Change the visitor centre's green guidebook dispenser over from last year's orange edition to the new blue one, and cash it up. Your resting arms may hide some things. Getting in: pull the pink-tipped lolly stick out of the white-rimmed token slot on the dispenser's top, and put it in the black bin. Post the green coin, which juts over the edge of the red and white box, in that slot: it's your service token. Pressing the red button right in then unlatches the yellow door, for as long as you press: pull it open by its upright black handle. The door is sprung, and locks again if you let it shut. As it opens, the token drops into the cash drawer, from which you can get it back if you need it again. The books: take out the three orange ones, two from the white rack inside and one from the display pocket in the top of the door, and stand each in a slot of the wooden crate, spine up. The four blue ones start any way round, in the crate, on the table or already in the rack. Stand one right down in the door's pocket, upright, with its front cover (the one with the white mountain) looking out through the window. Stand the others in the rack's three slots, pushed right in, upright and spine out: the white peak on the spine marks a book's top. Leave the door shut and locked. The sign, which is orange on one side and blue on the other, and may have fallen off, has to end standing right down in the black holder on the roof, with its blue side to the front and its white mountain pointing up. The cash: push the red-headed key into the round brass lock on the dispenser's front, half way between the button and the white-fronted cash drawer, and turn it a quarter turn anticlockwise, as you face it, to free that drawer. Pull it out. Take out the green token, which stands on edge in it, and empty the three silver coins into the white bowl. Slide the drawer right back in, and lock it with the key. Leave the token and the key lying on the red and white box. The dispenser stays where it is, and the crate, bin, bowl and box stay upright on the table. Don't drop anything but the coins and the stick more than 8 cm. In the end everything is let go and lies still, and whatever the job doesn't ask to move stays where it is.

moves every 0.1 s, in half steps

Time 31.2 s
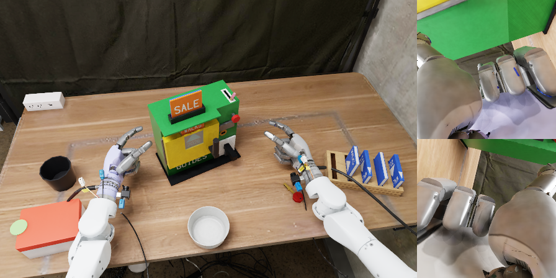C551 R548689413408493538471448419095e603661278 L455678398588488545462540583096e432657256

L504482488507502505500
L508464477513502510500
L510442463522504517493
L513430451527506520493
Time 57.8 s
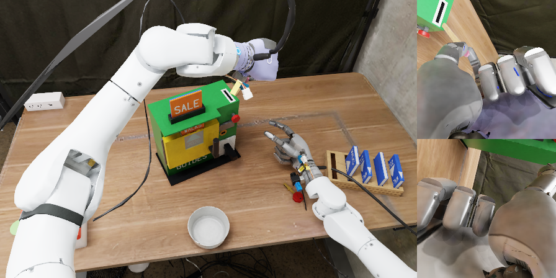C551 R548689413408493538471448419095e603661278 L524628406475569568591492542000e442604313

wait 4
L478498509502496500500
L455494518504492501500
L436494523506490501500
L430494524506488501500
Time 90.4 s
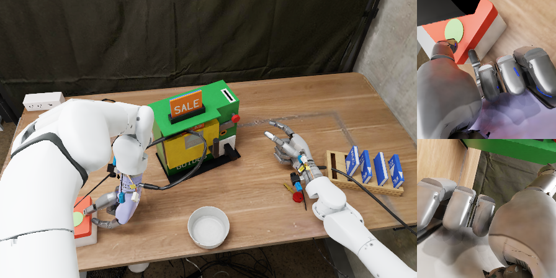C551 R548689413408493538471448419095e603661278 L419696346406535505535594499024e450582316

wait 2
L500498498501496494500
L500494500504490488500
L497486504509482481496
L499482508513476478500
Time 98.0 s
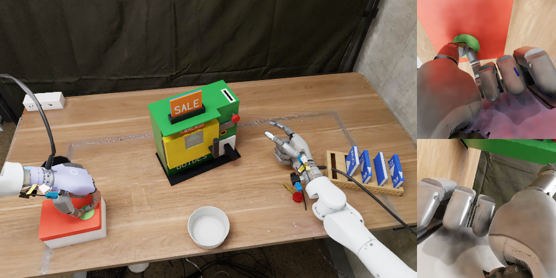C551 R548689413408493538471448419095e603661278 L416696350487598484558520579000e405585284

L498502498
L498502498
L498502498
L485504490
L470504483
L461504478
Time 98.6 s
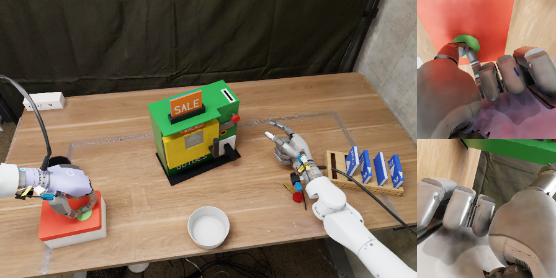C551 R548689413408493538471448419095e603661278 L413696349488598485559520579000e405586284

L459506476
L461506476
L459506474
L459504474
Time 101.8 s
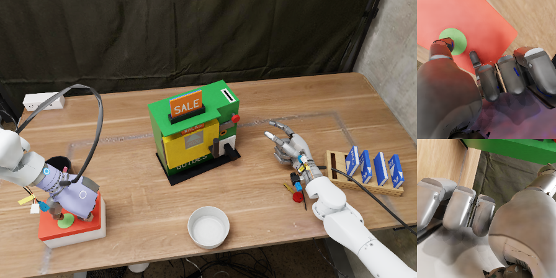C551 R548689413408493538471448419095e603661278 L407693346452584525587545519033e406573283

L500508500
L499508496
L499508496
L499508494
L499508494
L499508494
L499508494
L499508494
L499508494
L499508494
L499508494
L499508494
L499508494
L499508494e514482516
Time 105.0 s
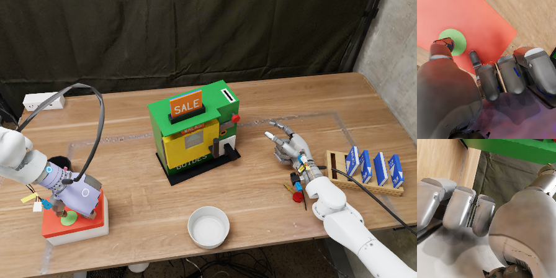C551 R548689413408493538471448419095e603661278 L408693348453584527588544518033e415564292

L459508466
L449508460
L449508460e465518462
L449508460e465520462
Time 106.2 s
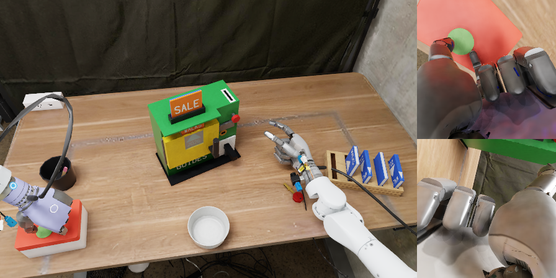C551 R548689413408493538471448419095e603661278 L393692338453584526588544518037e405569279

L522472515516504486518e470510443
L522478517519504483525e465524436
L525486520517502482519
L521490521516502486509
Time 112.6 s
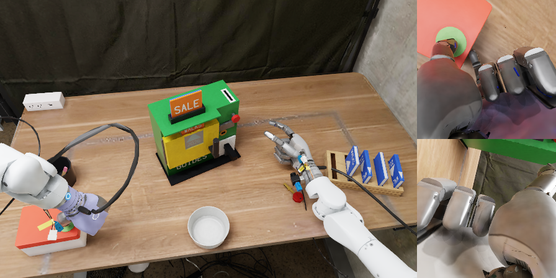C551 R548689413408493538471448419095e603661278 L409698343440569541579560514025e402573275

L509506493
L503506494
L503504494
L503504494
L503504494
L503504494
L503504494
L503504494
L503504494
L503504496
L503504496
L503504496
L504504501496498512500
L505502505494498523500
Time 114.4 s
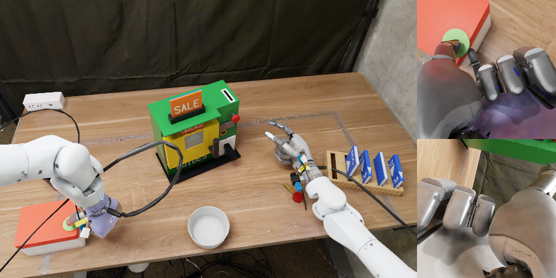C551 R548689413408493538471448419095e603661278 L410698343422552536559580512015e410573290

L510504501493502535500
L510502503493502533500
L508502503495502519500
L505502505497502506500
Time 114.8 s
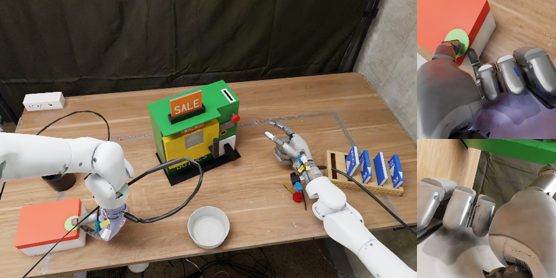C551 R548689413408493538471448419095e603661278 L411699342413536535540591507014e420576301

L503500505500500500511
L503500505502500500511
L503500505502502500505
L501498506
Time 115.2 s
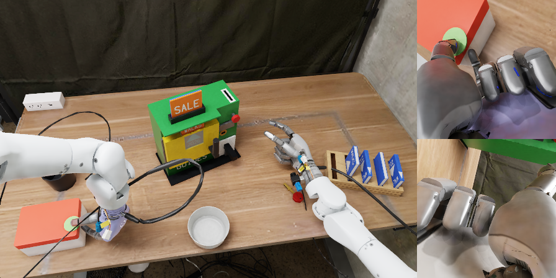C551 R548689413408493538471448419095e603661278 L412699342413536535540591507021e421577301

L501498506
L499496506
L501496506496492501500
L505496507489486504500
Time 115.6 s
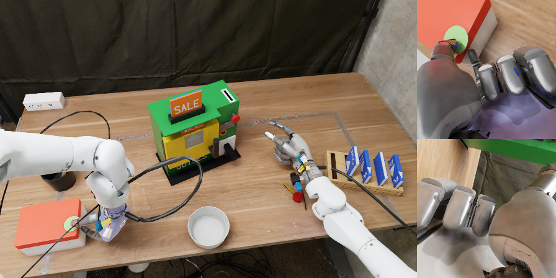C551 R548689413408493538471448419095e603661278 L412699342412536530540592506021e422577302

L508494511489486504500
L510496512489486504500
L507496509487486506500
L509498509487486506500
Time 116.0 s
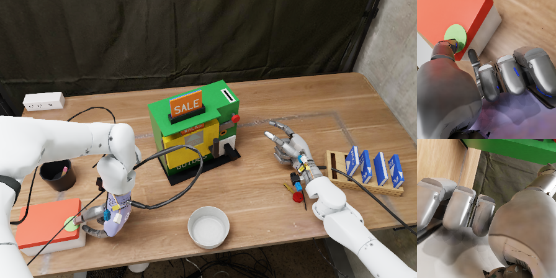C551 R548689413408493538471448419095e603661278 L413698342408536517536593501021e431581309

L509498509487486506500
L509498509489486504500
L507498509493492503500
L503500507e523502509
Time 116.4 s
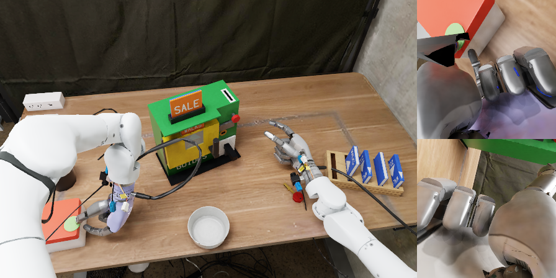C551 R548689413408493538471448419095e603661278 L414698342406535507534594497021e438586313

L503500505e514494504
L499494508
L499494508
L501496508
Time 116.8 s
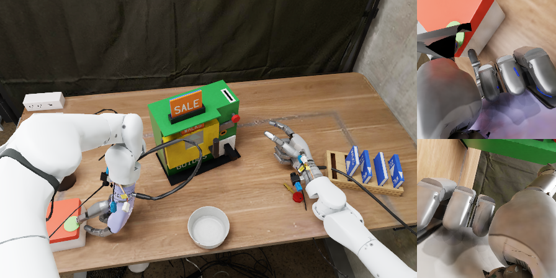C551 R548689413408493538471448419095e603661278 L414699342406535507534594496021e438585312

L501496506
L501496506
L501496508
L501496508
L501496508
L501496506
L501496506
L495496507510504487500
L491496509518506472500
L487492508523506465500
L490490511523506465500
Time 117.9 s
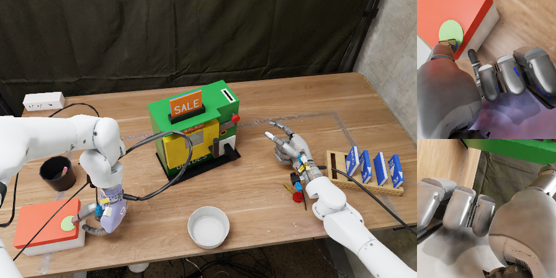C551 R548689413408493538471448419095e603661278 L412699342415550516551586504021e425578304

L491492509523506465500e418460427
L491492509523506465500
L489496504514502472500
L490502499507500481500
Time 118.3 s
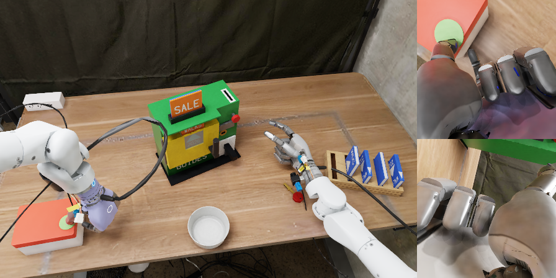C551 R548689413408493538471448419095e603661278 L411698343428565525569571512022e412573292

L494504499503500492495
L492506499502500500495
L496506499499500510500
L500506498497500520500
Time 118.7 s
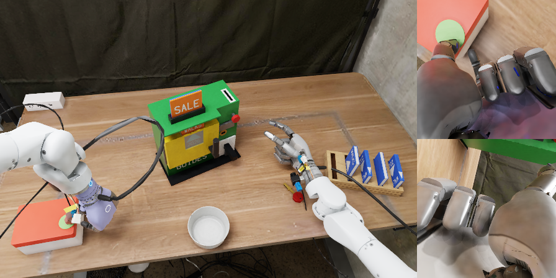C551 R548689413408493538471448419095e603661278 L410698344427563525567573513019e412573291

L503506496494500523500
L505506497494500523500
L505506497496500514500
L505504497
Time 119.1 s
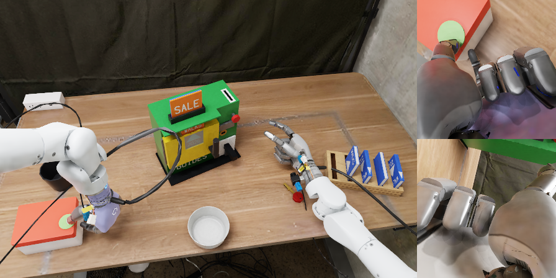C551 R548689413408493538471448419095e603661278 L410699344419554524557581511019e417574297

L504502499498500500507
L504502499498500500507
L507500497493498507500
L509498497488496514500
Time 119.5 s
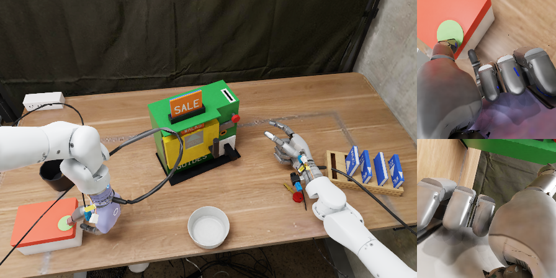C551 R548689413408493538471448419095e603661278 L411699342417552520554583509022e419575299

L512498504487496516500
L511496510489496517500
L509496509489496519500
L509496507487496518500
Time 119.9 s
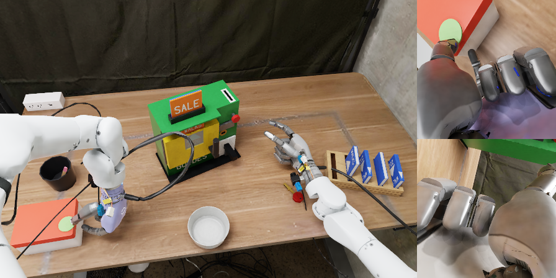C551 R548689413408493538471448419095e603661278 L412698342411543513544590503022e429579307

L509496507487496518500
L509496507489496519500
L505498507494498511500
L501500504e525502510
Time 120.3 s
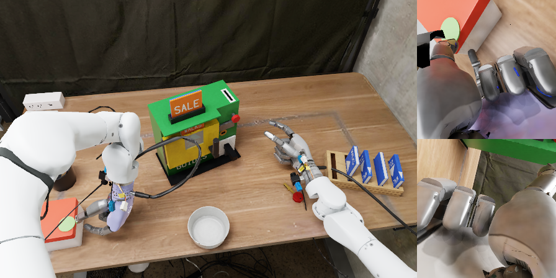C551 R548689413408493538471448419095e603661278 L414698342407536508536593497022e439584313

L497498504e514494504
L497494508
L499494508
L501496508
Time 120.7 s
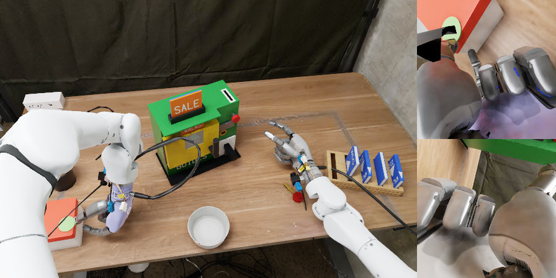C551 R548689413408493538471448419095e603661278 L414698342407536508536593497022e440584313

L501496508
L501496508
L501496508
L501496508
L501498506
L501498504
hold
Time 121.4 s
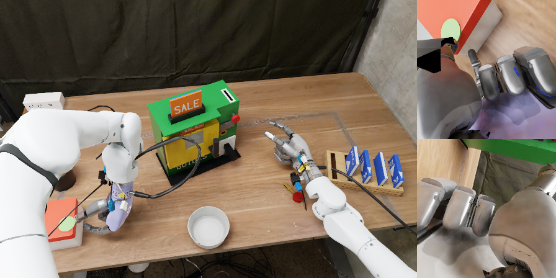C551 R548689413408493538471448419095e603661278 L414698343407535508535594498022e440584313

hold
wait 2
L497504508500500500512
L494508513500500500512
L487508504498500500512
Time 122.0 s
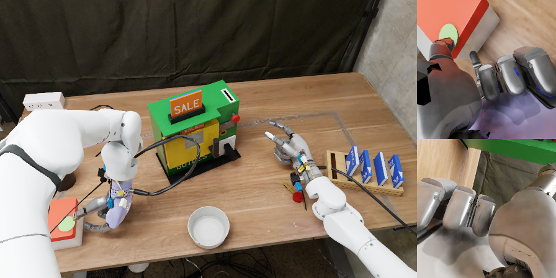C551 R548689413408493538471448419095e603661278 L413698345407535508535594498034e441585314

L484508496498500500508
L485506494e506496503
L485506494e508494503
L481502495
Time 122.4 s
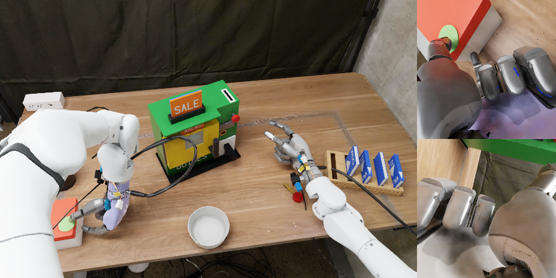C551 R548689413408493538471448419095e603661278 L410699344407536508536593498039e442585314

L484500498
L494506497
L496508497
L497510495
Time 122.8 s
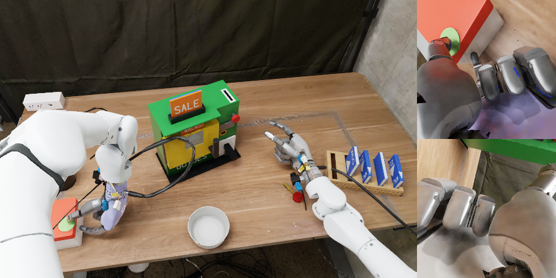C551 R548689413408493538471448419095e603661278 L409700344407536508536593498039e441585314

L499510496
L498506498
L498504498
L498504498
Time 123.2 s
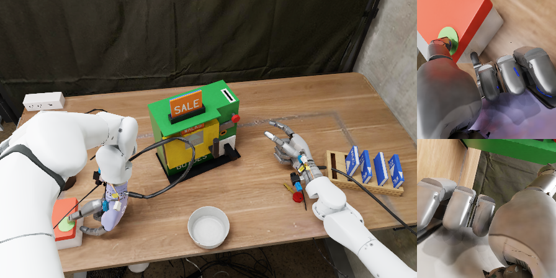C551 R548689413408493538471448419095e603661278 L409701344407536508536593498039e442586314

L498504498
L498502498
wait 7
L500502498
L500504498
L502502500
L506502501
L510500501
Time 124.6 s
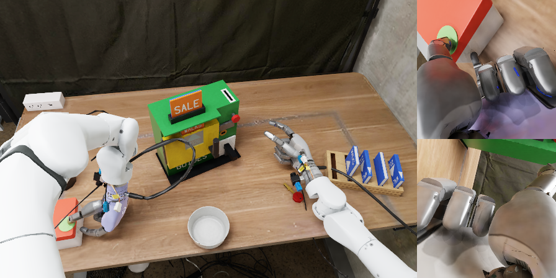C551 R548689413408493538471448419095e603661278 L409701344407535508535594497039e442586314

L512500502
L512500504
L512500504
L510500501
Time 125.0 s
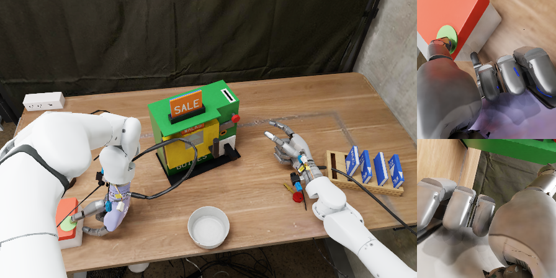C551 R548689413408493538471448419095e603661278 L411701344407535508535594497039e443586314

L506500501
L504496501
L504492501
L504490503
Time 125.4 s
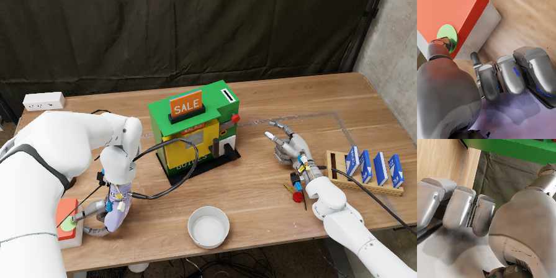C551 R548689413408493538471448419095e603661278 L411701344407535508535594497039e443586314

L502488502e508486501
L502490502e508488501
L499492504
L499496504
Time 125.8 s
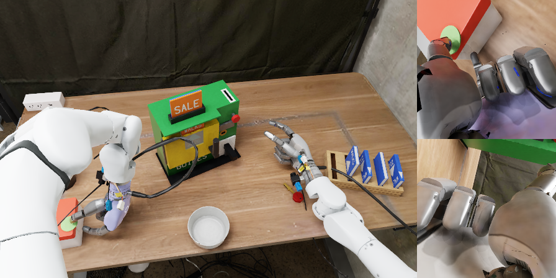C551 R548689413408493538471448419095e603661278 L411699344407535508535593497039e443584314

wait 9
L492502499
L484504498
L482506497
L488506496
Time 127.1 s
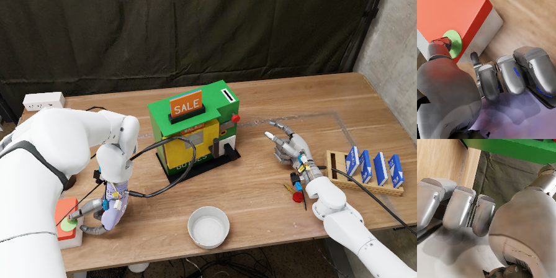C551 R548689413408493538471448419095e603661278 L409700345407535508535593498039e443584314

L495510495
L497510495
L497508495
L499508496
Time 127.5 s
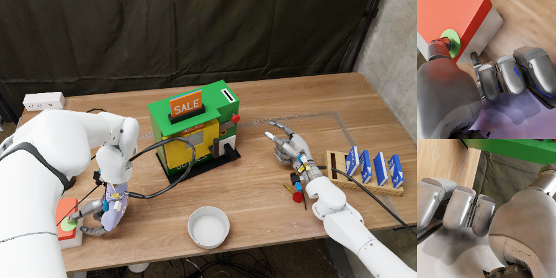C551 R548689413408493538471448419095e603661278 L409701344407536508535593498039e443585314

L502506498
L504504499
L508502499
L510502498
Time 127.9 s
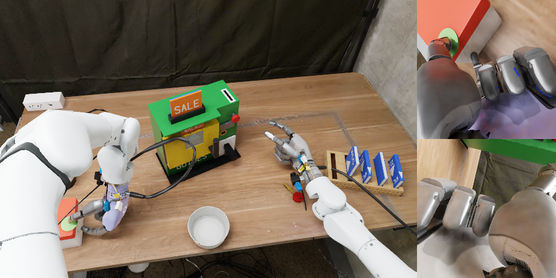C551 R548689413408493538471448419095e603661278 L410701345407535508535594498039e443586314

L507502497
L505502497
L503498496
L503492496
L505488497
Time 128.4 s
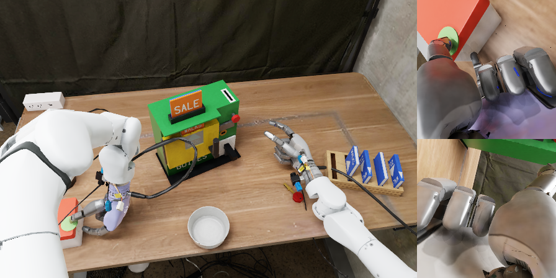C551 R548689413408493538471448419095e603661278 L411700345407535508535594498039e444585314

L504486499
L502492498
hold
hold
